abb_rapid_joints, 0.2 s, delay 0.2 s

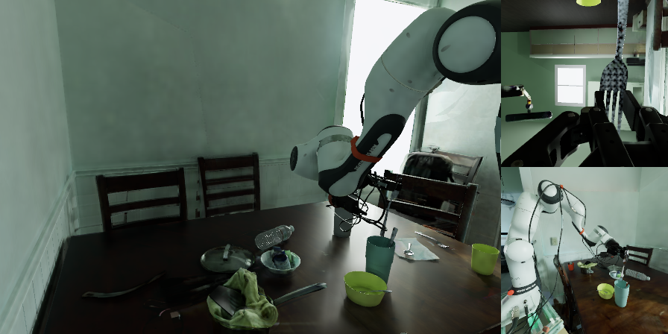R joints -1 20 -21 -114 -62 94 134, 407 396 325, 77 -57 -28, 60 80 0, 25. Camera -563 163 573, 75 62 -22, 64 -77 2
MoveAbsJ [-1.2,20.3,-20.7,-113.8,-62.3,94.1,134.0], vmax, fine, tool0;
g_MoveTo 25.1;

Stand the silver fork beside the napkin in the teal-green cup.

MoveAbsJ [-1.6,23.4,-20.2,-113.6,-61.6,95.7,136.2], vmax, fine, tool0;
g_MoveTo 0.0;
